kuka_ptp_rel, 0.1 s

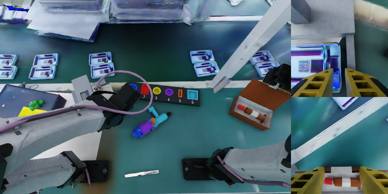R joints -44 92 70 -47 -5 -12, 270 -473 131, 32 -19 -93, -52 -85 0, 49. L joints -41 83 33 -29 -31 -61, 232 140 27, 47 27 -84, 41 -91 -6, 16. Camera 22 2 590, 41 -1 -91, -2 -100 0

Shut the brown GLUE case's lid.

R: PTP_REL {A1 0.08, A2 0.11, A3 0.01, A4 0.06, A5 0.16, A6 0.02}
R: GRIP(50.4)
L: PTP_REL {A1 -0.07, A2 0.01, A3 -0.36, A4 0.44, A5 -0.36, A6 -0.13}
L: GRIP(16.4)
